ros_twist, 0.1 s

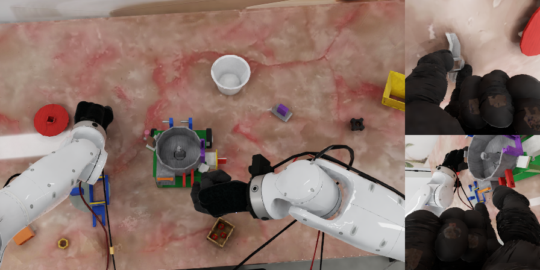R 333 -51 233, 51 12 -85, 24 -97 1, 23, tips 13 -128 197, 9 -165 196, 8 -122 129, 21 -120 123, 32 -118 111. L 567 204 10, 2 -12 -99, 99 15 1, 21, tips -5 126 187, -7 163 190, -1 122 126, 9 123 120, 18 125 100. Camera 79 -20 1214, 34 -3 -94, -9 -100 0

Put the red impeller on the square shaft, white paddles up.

right_twist: {linear: {x: 0.000, y: 0.000, z: 0.000}, angular: {x: 0.00, y: 0.00, z: 0.00}}
right_gripper: {position: 0.025}
right_thumb: {thumb_x: 0.000, thumb_y: 0.000, thumb_z: 0.000}
right_index: {index_x: 0.000, index_y: 0.000, index_z: 0.000}
right_middle: {middle_x: 0.000, middle_y: 0.000, middle_z: 0.000}
right_ring: {ring_x: 0.000, ring_y: 0.000, ring_z: 0.000}
right_little: {little_x: 0.000, little_y: 0.000, little_z: 0.000}
left_twist: {linear: {x: 0.000, y: 0.000, z: 0.000}, angular: {x: 0.00, y: 0.00, z: 0.00}}
left_gripper: {position: 0.025}
left_thumb: {thumb_x: -0.021, thumb_y: -0.022, thumb_z: 0.011}
left_index: {index_x: -0.010, index_y: 0.018, index_z: 0.009}
left_middle: {middle_x: 0.000, middle_y: 0.000, middle_z: 0.000}
left_ring: {ring_x: 0.000, ring_y: 0.000, ring_z: 0.000}
left_little: {little_x: 0.000, little_y: 0.000, little_z: 0.000}
